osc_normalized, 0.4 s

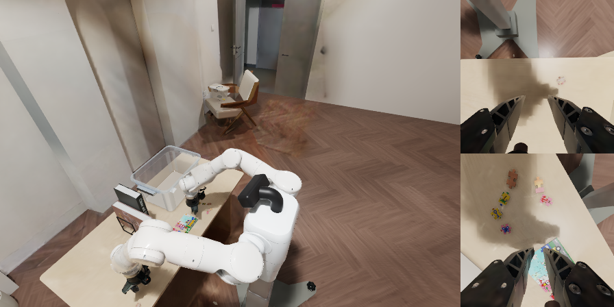R 502 -102 39, 1 0 -100, -85 53 0, 23. L 420 361 72, 0 0 -100, -8 100 0, 39. Camera -158 501 1169, 43 -67 -61, -84 -54 0

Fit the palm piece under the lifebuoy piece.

[0.015, -0.265, -0.030, -0.001, 0.004, -0.270, 0.44, 0.000, 0.000, 0.000, 0.000, 0.000, 0.000, 0.08]
